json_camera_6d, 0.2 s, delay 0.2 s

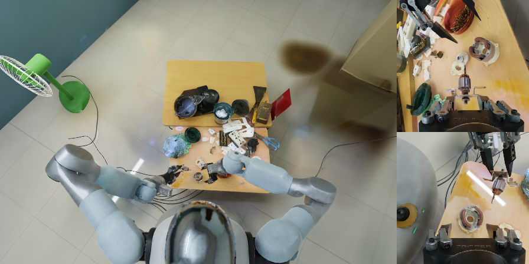R 27 242 1263, -44 36 82, -25 -93 28, 62. L -99 207 1275, 46 -20 86, -21 92 33, 38. Camera 1354, 0 -36 -93
{"right": {"position": [0.027, 0.242, 1.263], "rotation": [-0.866, 0.082, -0.494, -0.247, -0.928, 0.279], "gripper": 0.062}, "left": {"position": [-0.099, 0.207, 1.275], "rotation": [0.861, 0.336, -0.382, -0.214, 0.920, 0.328], "gripper": 0.038}}

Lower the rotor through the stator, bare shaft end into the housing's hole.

{"right": {"position": [0.051, 0.266, 1.240], "rotation": [-0.776, -0.325, -0.540, 0.198, -0.939, 0.281], "gripper": 0.062}, "left": {"position": [-0.076, 0.211, 1.261], "rotation": [0.636, 0.745, -0.200, -0.542, 0.616, 0.571], "gripper": 0.026}}
